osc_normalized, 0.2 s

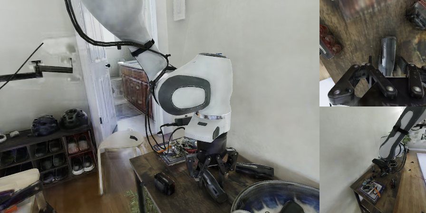R 589 -46 25, -1 0 -100, 96 -29 -1, 59. Camera 296 -387 404, 39 86 -32, 90 -44 -7

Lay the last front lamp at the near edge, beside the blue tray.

[0.000, -0.002, -0.002, 0.000, 0.000, 0.000, -0.36]
